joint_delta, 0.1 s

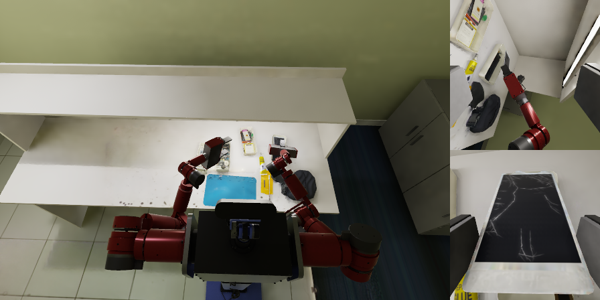R joints 143 -112 67 45 -22 -65 -137, 636 -255 110, 70 -6 -71, -12 -99 -4, 70. L joints -101 -120 129 -113 6 71 -81, 520 62 293, 66 -67 -33, 28 -19 94, 78. Camera -160 43 1329, 53 2 -85, 3 -100 -1

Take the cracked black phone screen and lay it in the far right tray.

R506500499490488496494489 L500500500500500500500499
